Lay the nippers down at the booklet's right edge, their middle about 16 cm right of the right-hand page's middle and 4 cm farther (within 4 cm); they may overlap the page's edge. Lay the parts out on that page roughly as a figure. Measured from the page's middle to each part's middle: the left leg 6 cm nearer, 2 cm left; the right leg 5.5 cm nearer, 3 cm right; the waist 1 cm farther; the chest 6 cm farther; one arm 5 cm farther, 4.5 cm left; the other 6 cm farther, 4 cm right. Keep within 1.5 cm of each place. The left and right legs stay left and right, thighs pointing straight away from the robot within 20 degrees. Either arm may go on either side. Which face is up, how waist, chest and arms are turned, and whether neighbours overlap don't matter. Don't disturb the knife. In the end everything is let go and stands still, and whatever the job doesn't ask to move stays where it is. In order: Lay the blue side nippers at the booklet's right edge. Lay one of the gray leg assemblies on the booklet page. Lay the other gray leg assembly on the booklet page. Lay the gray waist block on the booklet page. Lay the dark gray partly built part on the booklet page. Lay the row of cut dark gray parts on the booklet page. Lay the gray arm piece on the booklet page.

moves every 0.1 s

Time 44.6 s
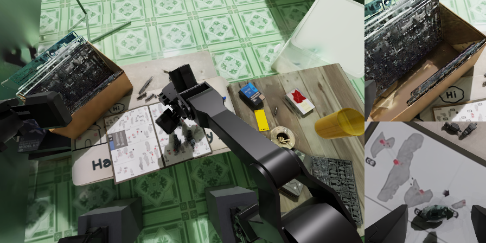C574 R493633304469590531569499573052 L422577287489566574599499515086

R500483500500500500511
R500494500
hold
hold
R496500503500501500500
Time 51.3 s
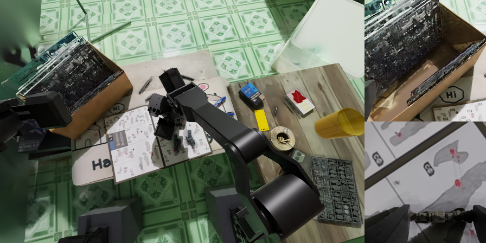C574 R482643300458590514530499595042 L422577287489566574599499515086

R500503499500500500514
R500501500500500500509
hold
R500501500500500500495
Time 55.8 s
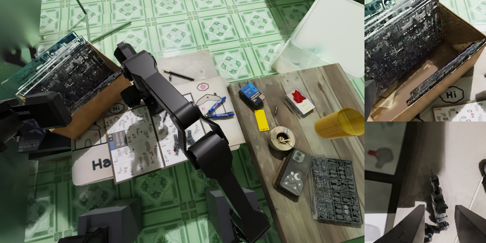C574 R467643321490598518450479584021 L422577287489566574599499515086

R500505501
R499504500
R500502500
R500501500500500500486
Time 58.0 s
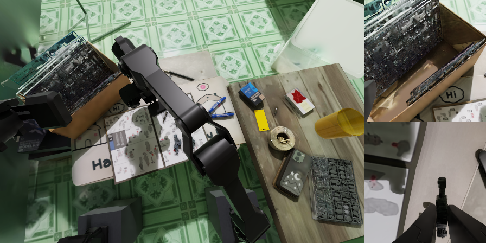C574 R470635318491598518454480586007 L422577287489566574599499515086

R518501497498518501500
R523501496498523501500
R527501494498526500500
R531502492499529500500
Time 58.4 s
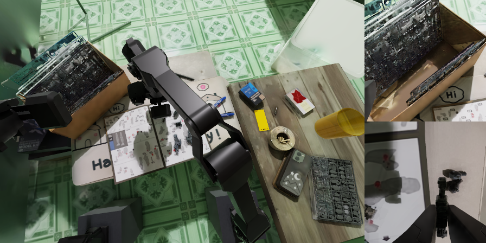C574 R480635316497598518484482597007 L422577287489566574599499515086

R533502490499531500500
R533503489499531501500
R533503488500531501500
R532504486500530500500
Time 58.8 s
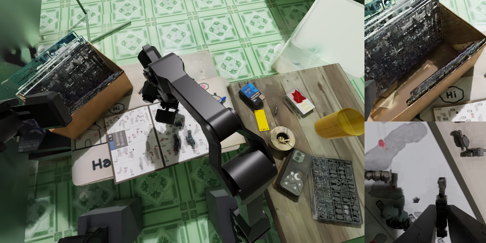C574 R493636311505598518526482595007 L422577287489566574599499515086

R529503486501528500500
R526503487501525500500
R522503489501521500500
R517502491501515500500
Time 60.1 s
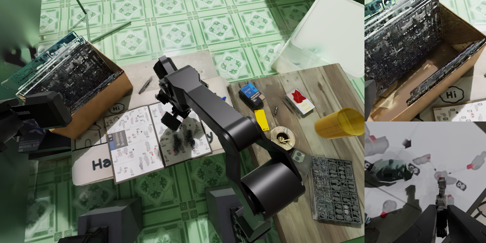C574 R504639306512598516559479578007 L422577287489566574599499515086

R500515500
R500512500
R500508500
R500505500
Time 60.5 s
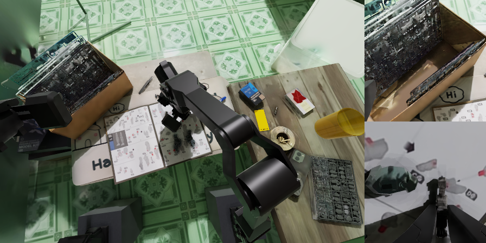C574 R504643306512598517559479578007 L422577287489566574599499515086

R500502500501500500514
R500501500500500500508
hold
R500501500500500500495
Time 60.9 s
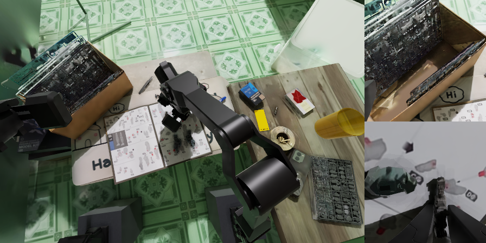C574 R504644306512598517559479578013 L422577287489566574599499515086

hold
hold
hold
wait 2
R500488499
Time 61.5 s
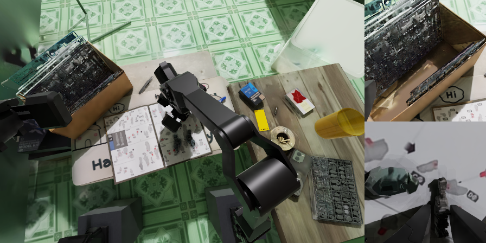C574 R504643306512598517559479578014 L422577287489566574599499515086

R501476499
R500464500500500501540
R500458500500500501540
R500473500500500500540
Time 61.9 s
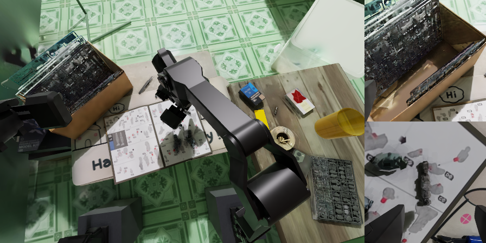C574 R504630306513598517559479578056 L422577287489566574599499515086

R500490500501500500537
R500500499500500500524
R500500500500500500506
hold
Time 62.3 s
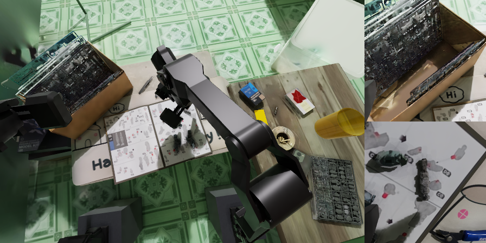C574 R504629305512598517559479578086 L422577287489566574599499515086

hold
hold
R504500502500501502500
R516497507499503508500
R531492514499505514500
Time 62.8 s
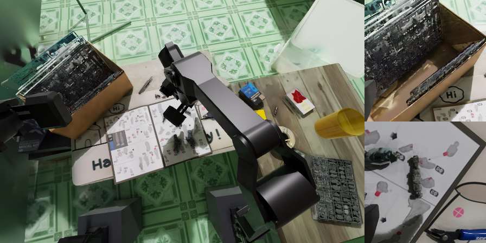C574 R508629307506599516563484576086 L422577287489566574599499515086

R543487518501506519500
R552483519504506521500
R553479517508505522500
R551478513510504519500
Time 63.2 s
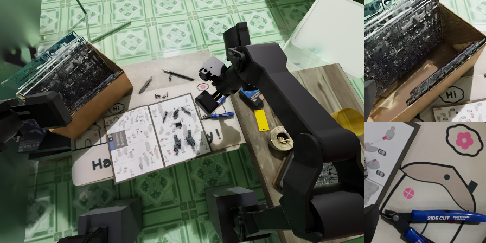C574 R528622315480595523572498570086 L422577287489566574599499515086

R541481508510503514500
R526488504507502509500
R511494501503501504500
R501498500
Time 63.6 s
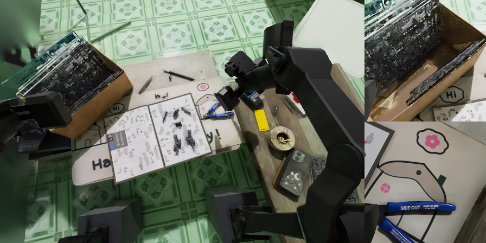C574 R537617316470590531573501568086 L422577287489566574599499515086

hold
hold
hold
hold
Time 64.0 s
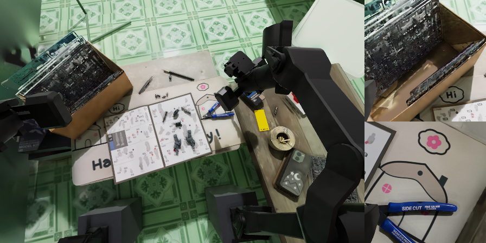C574 R537617316470590531573501568086 L422577287489566574599499515086

hold
hold
hold
hold
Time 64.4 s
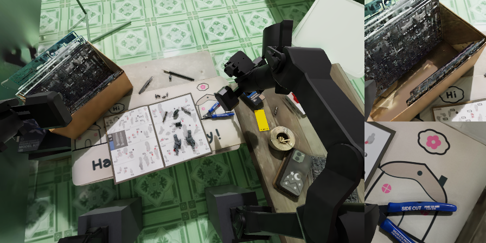C574 R537617316470590531573501568086 L422577287489566574599499515086

hold
hold
hold
hold
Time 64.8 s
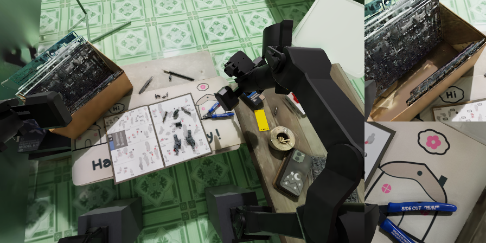C574 R537617316470590531573501568086 L422577287489566574599499515086

done
